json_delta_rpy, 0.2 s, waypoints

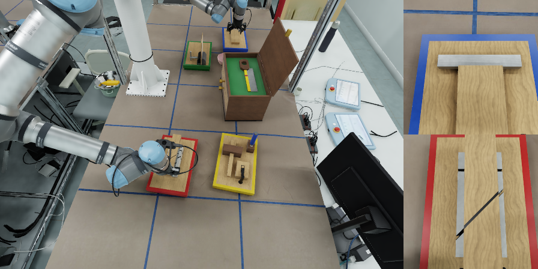R 247 -740 126, 2 21 -98, 100 -9 0, 43. L 614 545 85, -1 34 -94, 100 2 0, 84. Camera 415 -1131 1006, -2 57 -82, 100 5 1

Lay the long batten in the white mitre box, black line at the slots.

{"right": {"position": {"x": 1.0, "y": 0.7, "z": -8.8}, "rotation": {"roll": -0.1, "pitch": -0.2, "yaw": 0.0}, "grip": 0.02}, "left": {"position": {"x": 0.2, "y": 0.1, "z": 0.0}, "grip": 0.95}}
